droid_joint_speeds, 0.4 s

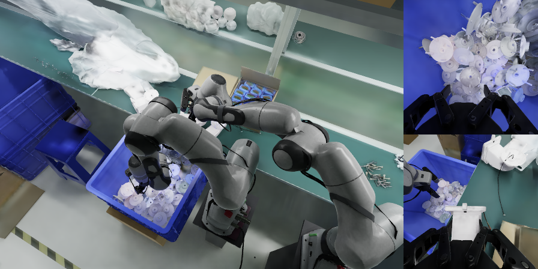R joints 58 65 15 -58 8 138 -57, 284 584 465, -17 39 -91, 92 39 -1, 64. L joints 92 60 -2 -124 -38 185 58, -64 661 190, -2 0 -100, 94 -33 -2, 88. Camera -329 188 1528, 46 23 -86, 45 -89 0

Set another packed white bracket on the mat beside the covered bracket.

[0.00, 0.01, 0.00, 0.02, 0.00, 0.00, 0.00, 0.73, 0.00, 0.02, 0.00, 0.02, 0.00, 0.01, 0.00, 0.00]
